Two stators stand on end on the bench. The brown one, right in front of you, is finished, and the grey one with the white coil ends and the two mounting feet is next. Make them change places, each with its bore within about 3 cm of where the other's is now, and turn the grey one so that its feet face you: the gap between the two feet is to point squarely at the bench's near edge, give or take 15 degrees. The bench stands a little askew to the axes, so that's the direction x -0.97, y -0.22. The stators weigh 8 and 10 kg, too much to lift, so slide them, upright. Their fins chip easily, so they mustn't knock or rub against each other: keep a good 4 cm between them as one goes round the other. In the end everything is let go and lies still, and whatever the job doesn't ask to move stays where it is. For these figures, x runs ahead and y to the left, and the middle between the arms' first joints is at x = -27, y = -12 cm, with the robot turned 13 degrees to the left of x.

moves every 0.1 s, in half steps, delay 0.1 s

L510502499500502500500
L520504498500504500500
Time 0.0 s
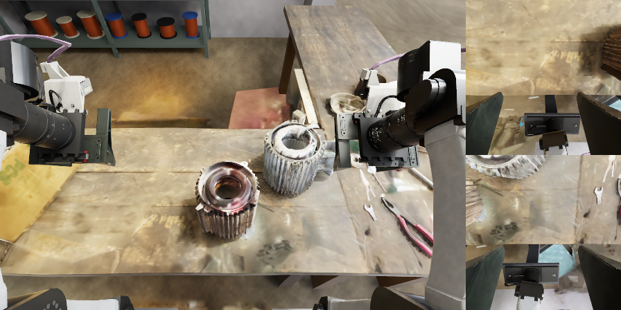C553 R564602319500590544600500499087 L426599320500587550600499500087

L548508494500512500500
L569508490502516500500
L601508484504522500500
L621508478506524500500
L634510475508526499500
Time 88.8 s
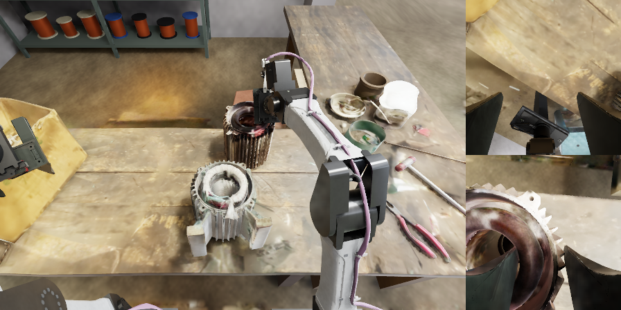C553 R526635389493568573600501509053 L394602310473587542582498557087

R627480506500532472490
R659472505503542464490
R673468500505544461490
R685464501507548459490
R693462498506550455490
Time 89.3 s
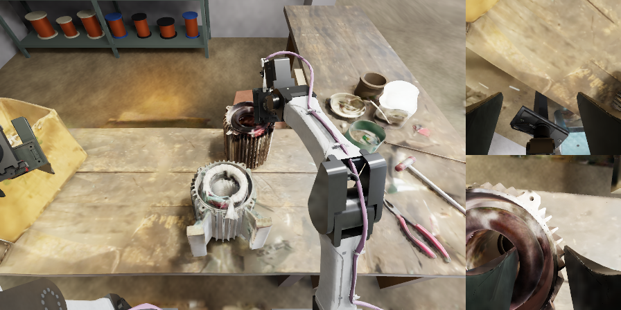C553 R526635389493570571600500509053 L394602310473587542582498557087

R702460495506552453490
R712456495506554451490
R720454492506556449490
R730452489506560447490
R738450486508562447490
R745450482508564447490
R752454471506566447490
R758456465504568448490
R763456456502570448490
R767456452502570448490
R768458446500570448490
R770460442500568448490
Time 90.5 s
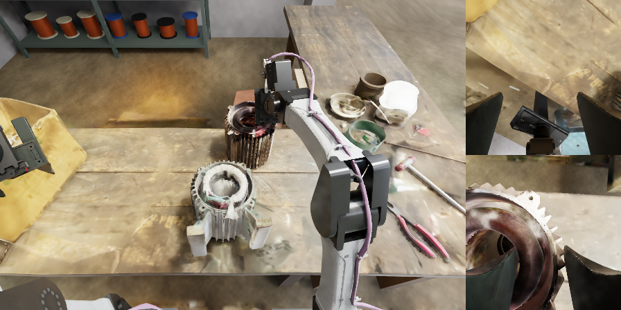C553 R528635389496569573600500505053 L394602310473587542582498557087

R768462436498568448490
R763464432496566450490
R757464431494564450490
R751466427494562450490
R743466426494560450490
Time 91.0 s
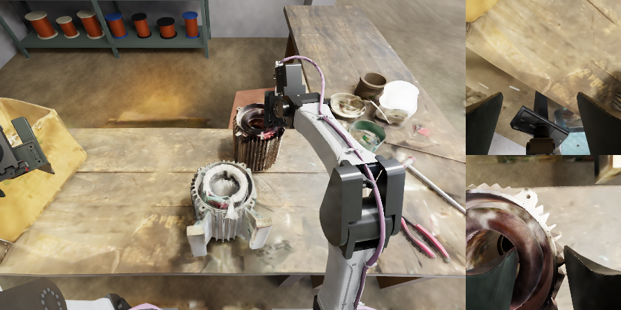C553 R535635385502568573600500497053 L394602310473587542582498557087

R736468422492560450490
R732470421492558452490
R726470417490558453490
R722472414490556453490
R717474410490556453490
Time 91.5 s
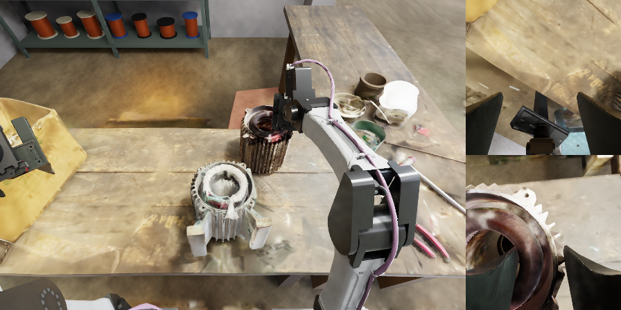C553 R542635382508568573599500490052 L394602310473587542582498557087

R713476408488554453490
R709476405486552453490
R703478403486550455490
R697478402486550455490
R690480400486548455490
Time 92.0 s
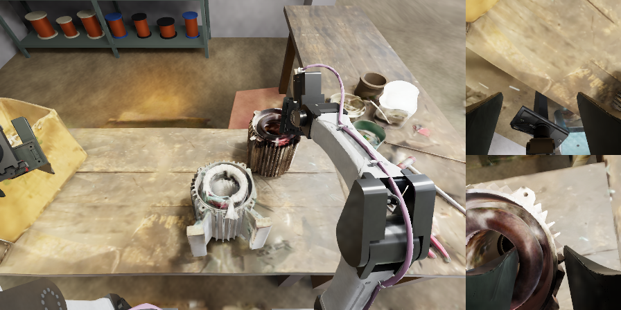C553 R548635376513568572598500482052 L394602310473587542582498557087

R684482399484546455490
R680484397484546455490
R676484395484544457490
R672486394482544457490
R668486390482542457490
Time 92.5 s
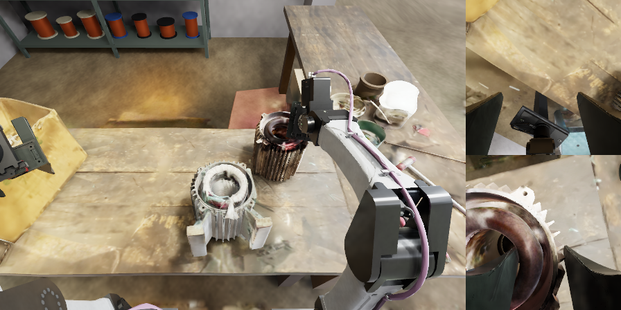C553 R553635372518568571597500476052 L394602310473587542582498557087

R663486388480542457490
R657488387481542459490
R651490387481540459490
R649490385481538459490
R645492384479538460490
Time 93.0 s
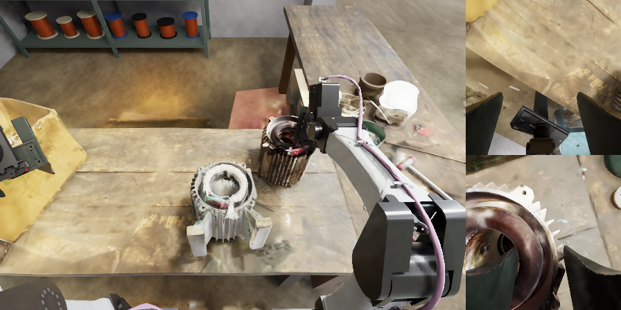C553 R558635366523568570595500469052 L394602310473587542582498557087

R638492394479534460490
R631490405479532460490
R596494428484522471490
R566496446488512481490
R529500462492502495490
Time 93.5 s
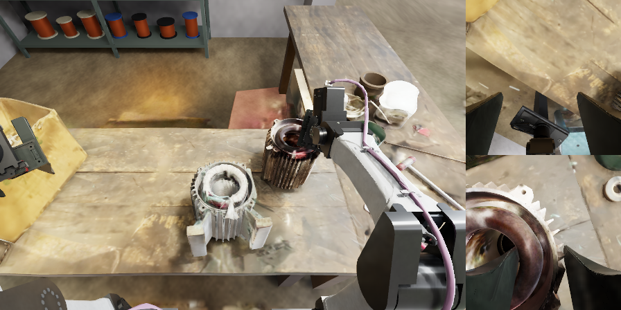C553 R560635363525568568594500466052 L394602310473587542582498557087

R494502476495494506490
R498500476495494506490
R500500474495494506490
R500502474494494504490
R500502474494494504490
R500502474494494504490
R500502474495494506490
R500500476494494504490
R500502476494494504490
R500500476494494504490
R500500476494494504490
R500500476494494504490
R500500476494494504490
R500500476494494504490
R510500477494500498490
R518500478493504491490
R526500470491506489490
R535500461489506485490
R537500459487508483490
R541500457487508483490
R546498450484508479490
R552498444482510477490
R553500435482510477490
R552500427484508477490
R554500419484508477490
R555502411484508477490
R553502415482506477490
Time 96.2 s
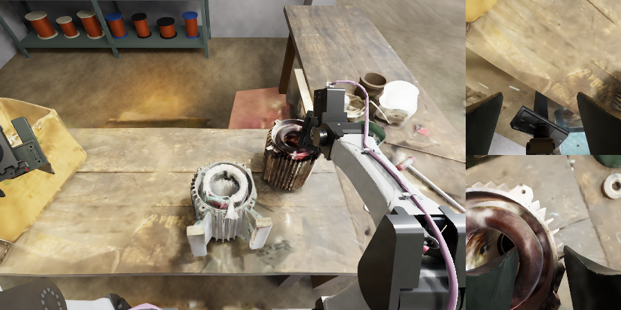C553 R561635361527568568593500464052 L394602310473587542582498557087

R550502426480504478490
R536500449487500483490
R523498466491496489490
R508496481496494494490
R492494497500492502490
R494494495500492502490
R495496492500492500490
R495496492500492500490
R495498490498492500490
R495498490498492500490
R495498490498492500490
R495496492498492500490
R495496492498492500490
R495496492500492500490
R497496492500492500490
R497496492500492500490
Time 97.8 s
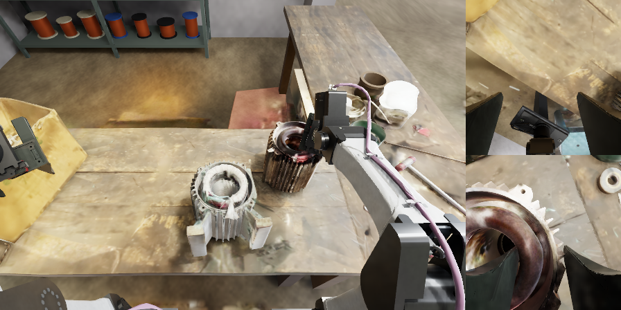C553 R561635359528568568592500462052 L394602310473587542582498557087

R497496492498494500490
R497496492498492500490
R498496494498492500490
R497496492498494500490
R498496494498492500490
R498498496500496500514
R496500500500500502513
R494500500500502502532
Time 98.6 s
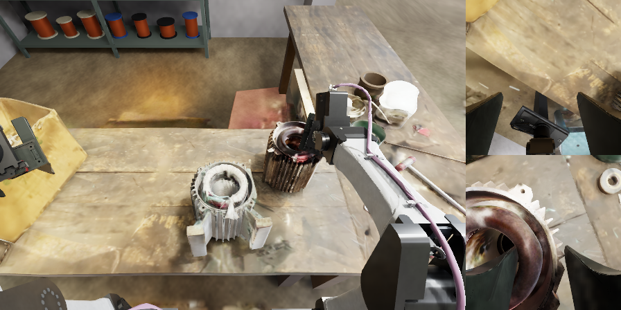C553 R562635358527569567593500463060 L394602310473587542582498557087

R488500501502500504522
R488498505502500504513
R487492509506500503500
R487492509506500503500
R487492509504500504500
R486470497504502504500
R485446489504502504500
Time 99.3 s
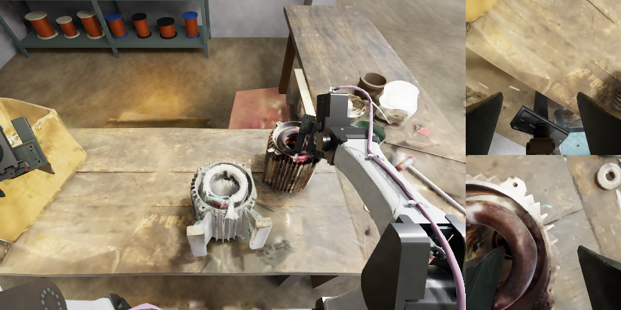C553 R563636357528570566593498462086 L394602310473587542582498557087

R482416479506502503500
R478392476510500501500
R494372452508504503500
R514362431504510506500
R549368418503514508500
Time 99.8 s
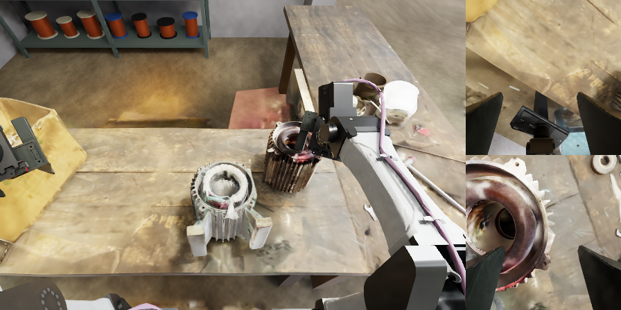C553 R560627347527577558592497462087 L394602310473587542582498557087

R572378424507518509500
R586396425505518512500
R586410425503514512500
R588420427503510512500
R590424426503506510500
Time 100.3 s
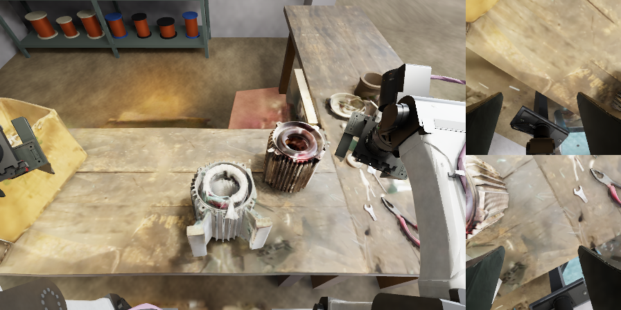C553 R578613326530585543585497448087 L394602310473587542582498557087

R577432437505502508500
R566442454504498506500
R544458478504494504500
R532470493506494502500
R514474505508494499500
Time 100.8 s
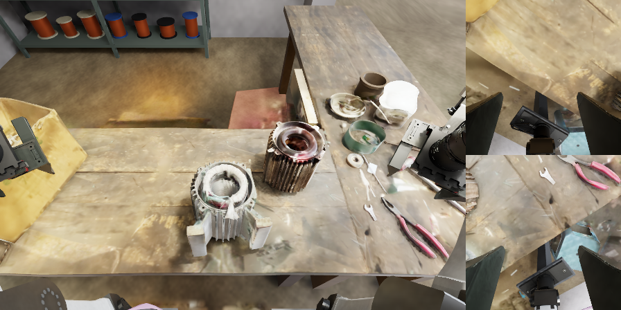C553 R594606311527590535581498441087 L394602310473587542582498557087

R505472510510494499500
R501472514512496499500
R503476514512498497500
R503476512510498497500
R503476512510500497500
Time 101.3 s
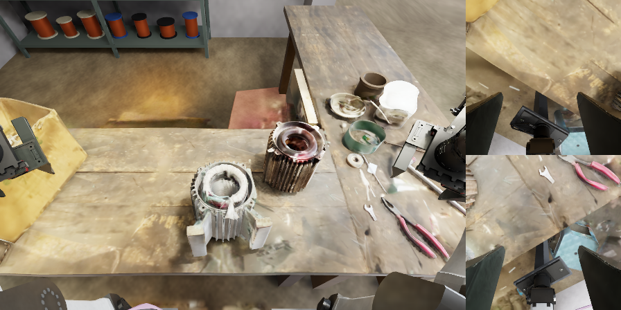C553 R594605310525590536582499443087 L394602310473587542582498557087

R503480510510500497500
R500490506
R500494504
R500494504
R500496502
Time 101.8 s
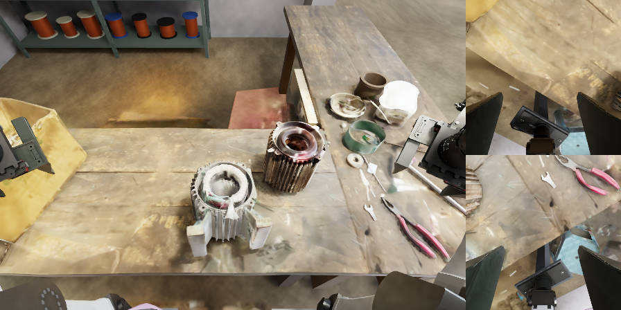C553 R595603312526589539583501444087 L394602310473587542582498557087

R502496502
hold
hold
hold
hold
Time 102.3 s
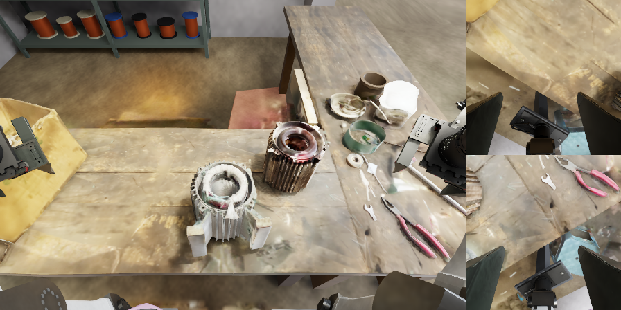C553 R595603312526588539583501444087 L394602310473587542582498557087

hold
hold
hold
hold
hold
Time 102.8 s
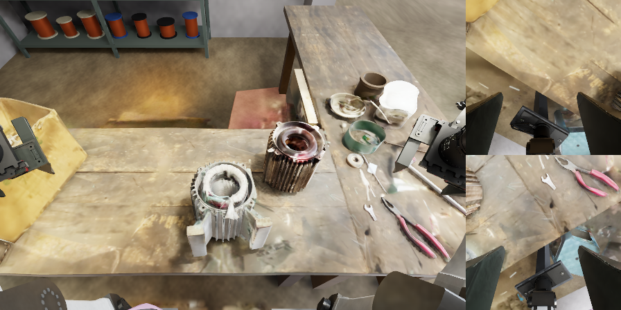C553 R595603312526588539583501444087 L394602310473587542582498557087

hold
hold
hold
hold
hold
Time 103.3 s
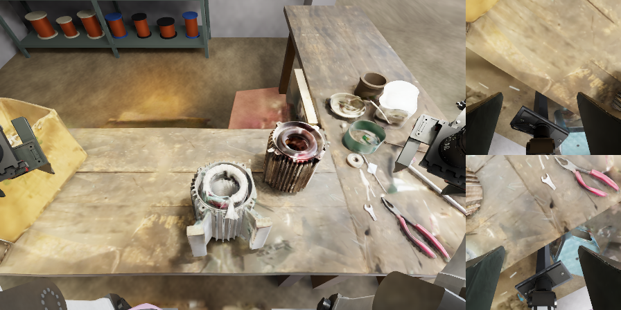C553 R595603312526588539582501443087 L394602310473587542582498557087

done
